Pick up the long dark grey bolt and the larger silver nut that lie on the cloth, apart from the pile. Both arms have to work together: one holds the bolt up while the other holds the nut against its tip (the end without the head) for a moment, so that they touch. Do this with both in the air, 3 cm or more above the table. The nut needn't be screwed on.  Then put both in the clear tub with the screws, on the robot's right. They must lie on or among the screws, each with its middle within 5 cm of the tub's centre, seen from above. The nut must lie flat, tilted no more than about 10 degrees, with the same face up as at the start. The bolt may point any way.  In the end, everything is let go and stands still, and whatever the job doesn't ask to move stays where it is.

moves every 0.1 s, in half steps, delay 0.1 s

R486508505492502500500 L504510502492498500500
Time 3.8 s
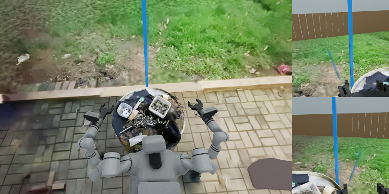C555 R585743406470527592595498532062e594760300 L429742400523528593597504475062e424758291

R474514509482506499500 L510518502484494499500
R453518514474506495500 L518524505478492501500
R447520518470508493500 L520528505474492503500
R443520519468508493500 L522530507470492503500
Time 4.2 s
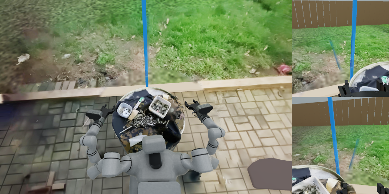C555 R578748408475544586597505525062e596757310 L431748400518542589598498482062e421756296

R445518519468508493500 L520530507470490503500
R445518515468508493500 L520528507472490505500
R445520509468508493500 L520528505472492503500
R444526495468508495471 L522528501472492503471
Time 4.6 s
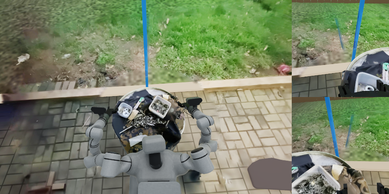C555 R567754410483565574598507517062e594748330 L435756401511561579599494490062e417750309

R443530485468508495471 L518532497470490501471
R447532471470508495482e471456555 L518530493472492501481
R448532462470508497500e476462543 L516530491474492501500
R469524471480504497500 L512520493482494501500
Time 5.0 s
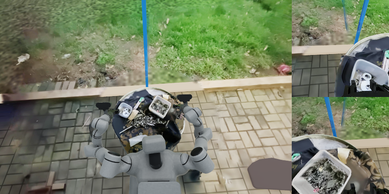C555 R556761405489580559599508508034e587740342 L439763399507576565600493499034e417744321

R470524465482502497500 L513520489482494501500e491472524
R466532450478506497500 L513526485480492499500e487468521
R460532448478506497500e491474520 L509524482480494501500
R466532448478504497500e509470516 L509524480480494501500
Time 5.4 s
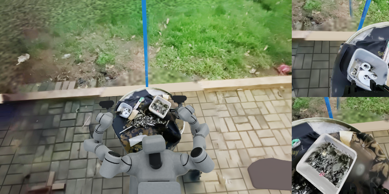C555 R549768396493588547600507502034e584736346 L441768396504584554600492505034e417739327

R474530447480504497500 L515528477480494499500
R474528447482504497500 L517528475480492499500e491474516
R473530443482504497500 L517530471478492499500e485470513
R475530441482504497500 L507526472480494501500
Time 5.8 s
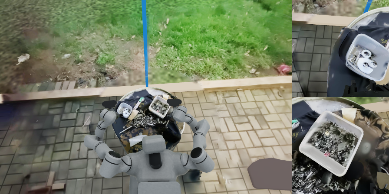C555 R544774384496594534600506497034e583733349 L445774391502591541599493511034e418736330

R477530441484502499500 L509528470480494501500
R477530441484502499500 L516532465478494499500
R473532437482502497500e486496505 L520532463478494499500e496480510
R473530437482502497500e484496505 L518532463478492499500e488474507
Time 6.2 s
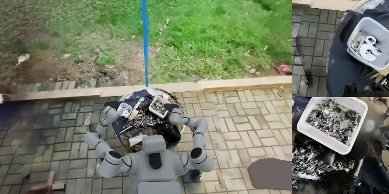C555 R539781372498597522600504493034e580732350 L448781383500596527598495517034e419733333

R471528441484504499500 L509526468480492499500
R473530439484504499500 L512528467480492499500
R475530441484502499500 L516528467482494499500
R484520461488500499500e502488506 L513520477488496499500e490480504
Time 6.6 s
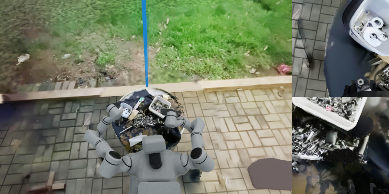C555 R534786360499599512599502489034e577733350 L450786377500599514597497523034e418731334

R487516469490502500500e510478510 L509516480490496500500e482472503
R489512475492504500500 L501510486490496500500
R487512473492502500500 L503512486490496500500
R487512475494500500500e502484508 L505512488492498500500
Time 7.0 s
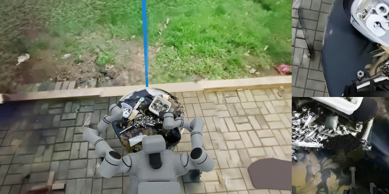C555 R532789354500600505599501487034e577732351 L451789373500600507596498526034e417728335

R491510480e507476512 L507510488494498500500e490478504
R494504490498500500500 L506508490494498500500e486472503
R494504490496500500500 L500502496
R495506488e506478510 L498504496496498500500
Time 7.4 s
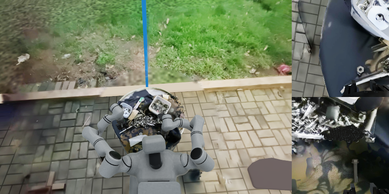C555 R530791351500600502599500487034e577729352 L452791371500600503596499527034e416726336

R493506486496502500500e507472512 L502506492
R494502492 L502506492496498500500
R496502496 L502504494e496486504
L502502496e494484504
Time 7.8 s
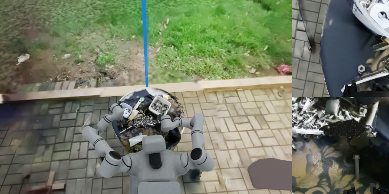C555 R530792349500600501599500486034e577727353 L453792369500600500596500528034e416726336

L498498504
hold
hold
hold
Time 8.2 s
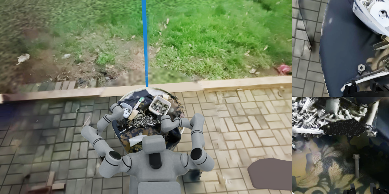C555 R529792349500600501599500486034e577727353 L453792370500600500596500528034e415724336

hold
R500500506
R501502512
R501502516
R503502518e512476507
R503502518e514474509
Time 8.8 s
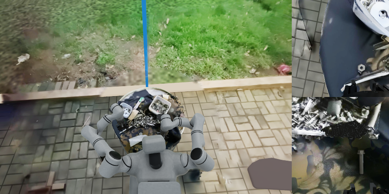C555 R529793351500600500599500487034e578726353 L453792370500600500596500528034e415724336

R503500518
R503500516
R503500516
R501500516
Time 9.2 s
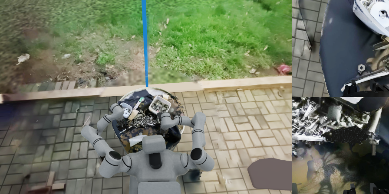C555 R529793354500600500599500487034e579723354 L453792370500600500596500528034e415724336

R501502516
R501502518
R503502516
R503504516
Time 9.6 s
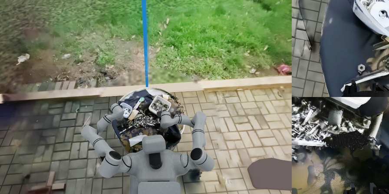C555 R529793356500600500599500487034e579723354 L453792370500600500596500528034e415724336

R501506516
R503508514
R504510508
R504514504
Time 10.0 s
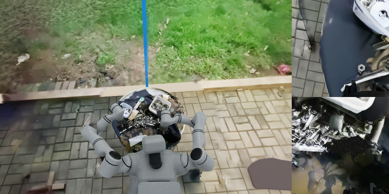C555 R529795359500600501599500487034e580723354 L453792370500600500596500528034e415724336

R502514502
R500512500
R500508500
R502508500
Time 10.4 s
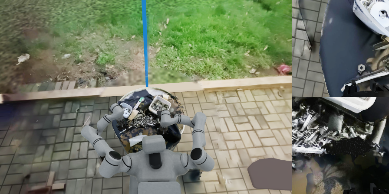C555 R529797359500600501599500487034e580724354 L453792370500600500596500528034e415724336

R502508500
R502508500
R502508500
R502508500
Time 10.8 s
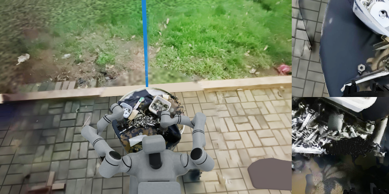C555 R529798359500600501599500487034e580725354 L453792370500600500596500528034e415724336

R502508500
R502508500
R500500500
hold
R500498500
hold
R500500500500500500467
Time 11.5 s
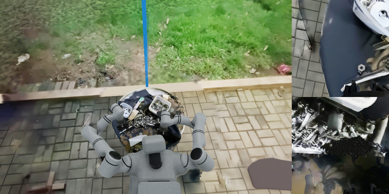C555 R529798359500600501599500487034e580725353 L453792370500600500596500528034e415724336

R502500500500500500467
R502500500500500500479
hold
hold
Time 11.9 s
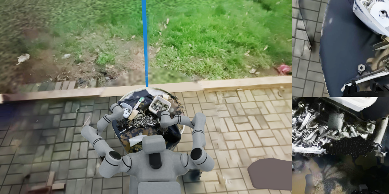C555 R529798359500600501599500487000e580725353 L453792370500600500596500528034e415724336

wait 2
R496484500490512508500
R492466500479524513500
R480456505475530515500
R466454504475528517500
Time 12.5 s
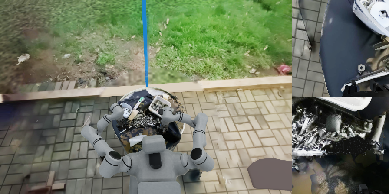C555 R527793359492599490596505473000e581723354 L453792370500600500596500528034e415724336

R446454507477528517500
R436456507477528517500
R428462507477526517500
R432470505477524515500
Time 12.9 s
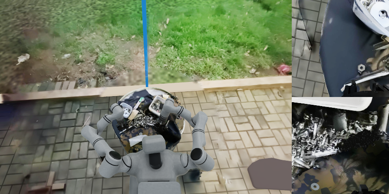C555 R515784360476594477588511453000e578721355 L453792370500600500596500528034e415724336

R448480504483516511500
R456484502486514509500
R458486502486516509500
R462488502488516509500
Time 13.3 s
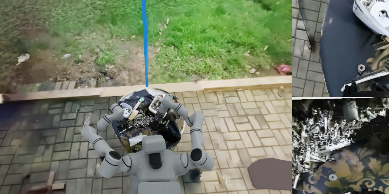C555 R506781361466589470580511442000e574721356 L453792370500600500596500528034e415724336

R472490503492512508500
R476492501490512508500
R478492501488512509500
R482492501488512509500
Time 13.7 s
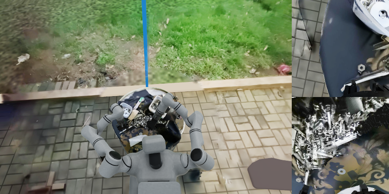C555 R501779362458585467574511434000e573722356 L453792370500600500596500528034e415724336

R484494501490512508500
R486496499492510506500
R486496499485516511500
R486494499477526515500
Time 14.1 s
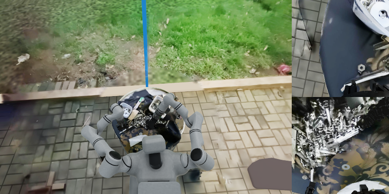C555 R498777362450579465568510427000e573724355 L453792370500600500596500528034e415724336

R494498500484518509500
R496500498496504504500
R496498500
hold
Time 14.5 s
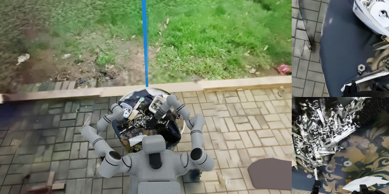C555 R497777362445575464562508422000e576726354 L453792370500600500596500528034e415724336

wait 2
R512502499504494496533
R526506499510488492533
R544510500517482487526
R554512503521478485507
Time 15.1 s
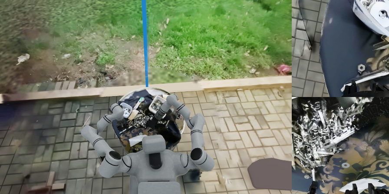C555 R501778362451579465568510427033e576725354 L453792370500600500596500528034e415724336

R558512503523474483500
R558512503523474483500
R556514503523476483500
R558516503523476481500
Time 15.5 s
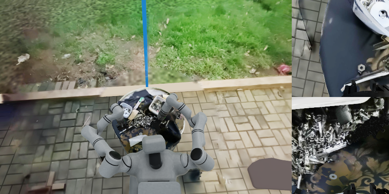C555 R512781362466589471581512442033e579722355 L453792370500600500596500528034e415724336

R560520503523474483500
R560520503521474483500
R560524503521476483500
R558524503523476483500
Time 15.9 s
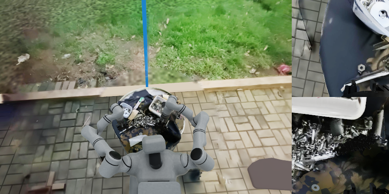C555 R524785362481596480591510460033e582721354 L453792370500600500596500528034e415724336

R556524503521478485500
R546520502517482487500
R538518502513486489500
R522510501508492492500
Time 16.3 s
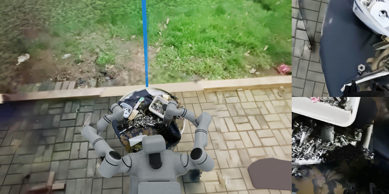C555 R532789363492599491596505474033e586721353 L453792370500600500596500528034e415724336

R520508501506494494500
R522508501508492494500
R522510501506492494500
R518508501506494494500
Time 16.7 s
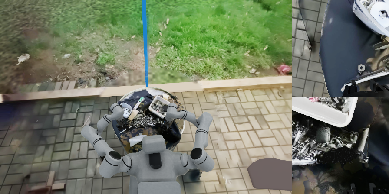C555 R536791363496600495598503480033e587721353 L453792370500600500596500528034e415724336

R518508503506496494500
R518508501506494496500
R518508501506494496500
R512504501504496496500
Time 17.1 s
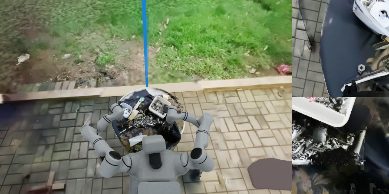C555 R539792363499600499599501484033e588722352 L453792370500600500596500528034e415724336

R506502502
hold
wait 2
R504502506
R503504512
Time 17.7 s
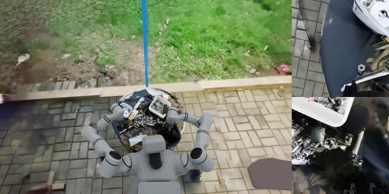C555 R540793363500600500599500485033e589722352 L453792370500600500596500528034e415724336

R501504514
R501504514
R501504514
R501504514500498500500
